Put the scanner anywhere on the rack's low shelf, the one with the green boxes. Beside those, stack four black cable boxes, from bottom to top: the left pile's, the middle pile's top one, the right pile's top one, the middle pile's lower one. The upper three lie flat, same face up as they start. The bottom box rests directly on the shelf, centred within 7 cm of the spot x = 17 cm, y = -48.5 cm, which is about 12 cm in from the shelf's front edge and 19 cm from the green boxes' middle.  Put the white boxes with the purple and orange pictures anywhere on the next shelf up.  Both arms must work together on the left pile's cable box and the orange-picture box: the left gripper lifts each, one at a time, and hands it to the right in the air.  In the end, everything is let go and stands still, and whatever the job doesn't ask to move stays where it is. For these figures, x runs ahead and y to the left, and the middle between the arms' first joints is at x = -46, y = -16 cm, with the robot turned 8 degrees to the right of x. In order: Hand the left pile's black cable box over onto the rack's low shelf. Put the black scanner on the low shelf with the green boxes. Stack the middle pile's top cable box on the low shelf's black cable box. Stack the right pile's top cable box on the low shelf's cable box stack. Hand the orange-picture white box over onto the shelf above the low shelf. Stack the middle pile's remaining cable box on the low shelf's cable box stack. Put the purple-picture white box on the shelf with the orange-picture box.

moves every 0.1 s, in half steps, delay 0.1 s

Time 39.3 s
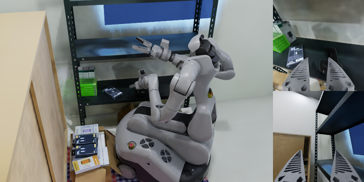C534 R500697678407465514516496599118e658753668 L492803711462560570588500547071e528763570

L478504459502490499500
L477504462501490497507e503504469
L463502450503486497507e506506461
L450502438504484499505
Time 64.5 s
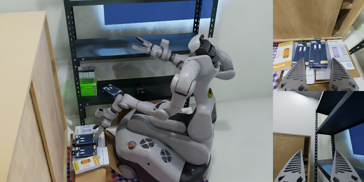C534 R500697678407465514516496599118e658753668 L424848624441580492483497598100e537766576

L492512495
L493510498
L495504498
L495500498e489498494
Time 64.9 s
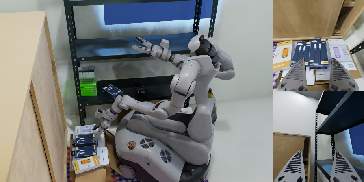C534 R500697678407465514516496599118e658753668 L423850624441580492482497598100e536765576

L495500498e491498493
L496500495
hold
hold
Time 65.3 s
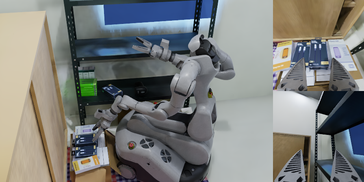C534 R500697678407465514516496599118e658753668 L423850624441580491482497598100e535765575

hold
L498514501
L498526501498498501500
L499520503
L497512503
L496514506
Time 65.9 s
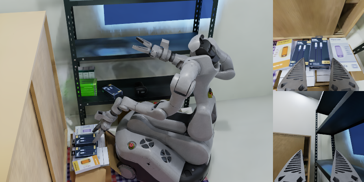C534 R500697678407465514516496599119e658753668 L423854623441580490481498598100e534764576

L497510503
L496508501
L496508501
L498510501
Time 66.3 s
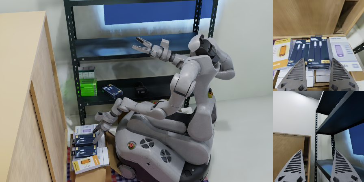C534 R500697678407465514516496599119e658753668 L423857624441580490481498598100e533764576

L498510501
L497510499e484496493
L496510500e483494494
L495508493
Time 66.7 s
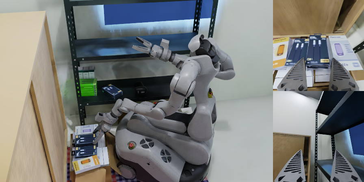C534 R500697678407465514516496599119e658753668 L423859624440580490481498598100e531763576

L497504499
hold
hold
hold
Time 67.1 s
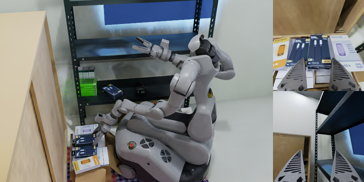C534 R500697678407465514516496599119e658753668 L423859623441580490481498598100e530763575

L499500503500500500462
L501500502500500500462
L501498502500500500474
L501498502500500500474
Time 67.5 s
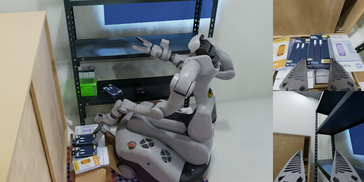C534 R500697678407465514516496599119e658753668 L422860623440580490481498598089e531763575

L501498502500500500474
L501472502
L501446502
L503436503
L505438502
L516430519501510502490
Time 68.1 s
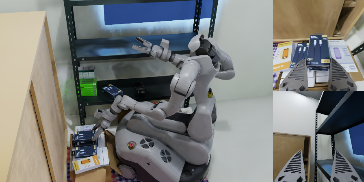C534 R500697678407465514516496599119e658753668 L422847624440579490481499598089e534765574

L526424535501520504490
L538422547502528506490
L542418548501532508490
L547420555501534508490e541514490
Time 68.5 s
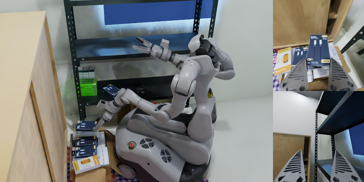C534 R500697678407465514516496599119e658753668 L428830634436577502499497600089e540767572

L546424557501532508490e535510497
L549432565500532506490
L548436567500534506490
L542452559500530504490
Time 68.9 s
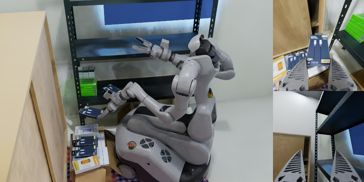C534 R500697678407465514516496599119e658753668 L437815648434573518523496597088e544769571

L538466554499526503490
L535474551499522503490
L534476553501522502490
L536480559501524502490
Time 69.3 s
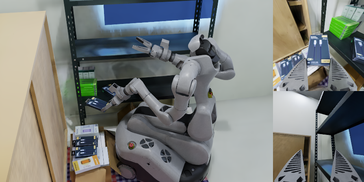C534 R500697678407465514516496599119e658753668 L445810659437572529539497592088e542768570

L536480559501524502490
L536482559500524500490
L534486560498524501490
L533488556498522501490
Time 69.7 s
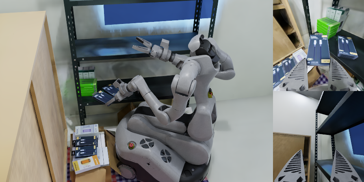C534 R500697678407465514516496599119e658753668 L453806672443572539554497584088e538767571

L520494535500514500490
L516496530500512500490
L519496531500512500490e471490496
L518496529500512500490e470488495
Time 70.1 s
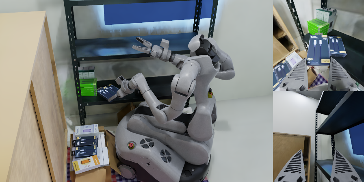C534 R500697678407465514516496599119e658753668 L458805680448572546563496578088e534766571

L504496516498508501490
L506496515498506501490
L510498515
L510498513500506500490
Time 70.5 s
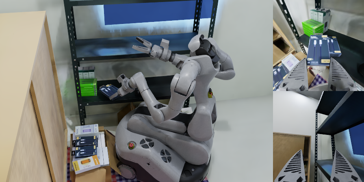C534 R500697678407465514516496599119e658753668 L460804683449572547566498575088e530764571

L507498512e479492491
L506500509500504500490e477490492
L498500505
L500500506500504500490
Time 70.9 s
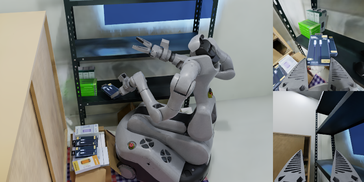C534 R500697678407465514516496599119e658753668 L461804686450572549568497573088e528763571

L502498506
hold
hold
hold
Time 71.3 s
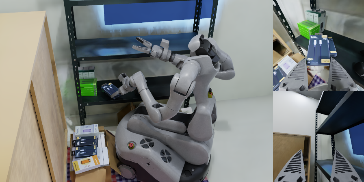C534 R500697678407465514516496599119e658753668 L461804687451572550569497572088e527762573

L498504529497500497490
L497506559493498494490
L496500555494498496490
L492496557497498497490
L488498558495498498490
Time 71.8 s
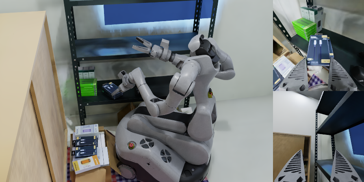C534 R500697678407465514516496599119e658753668 L461806696454576546569497573088e524757582

L492494557497500497490e467454552
L492496546497500497490e468458538
L488502535
L493502531497498499490
